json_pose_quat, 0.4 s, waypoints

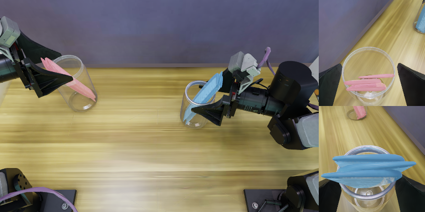R 244 -103 110, 35 93 -10, 94 -35 1, 75. L 301 244 167, 50 -85 -14, -86 -51 0, 87. Camera -72 1 572, 53 0 -85, 0 -100 0
{"right": {"position": [0.244, -0.103, 0.110], "rotation": [0.380, -0.607, -0.427, -0.552], "gripper": 0.075}, "left": {"position": [0.301, 0.244, 0.167], "rotation": [0.328, 0.655, -0.373, 0.570], "gripper": 0.087}}

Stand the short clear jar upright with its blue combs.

{"right": {"position": [0.244, -0.103, 0.107], "rotation": [0.383, -0.615, -0.424, -0.543], "gripper": 0.039}}
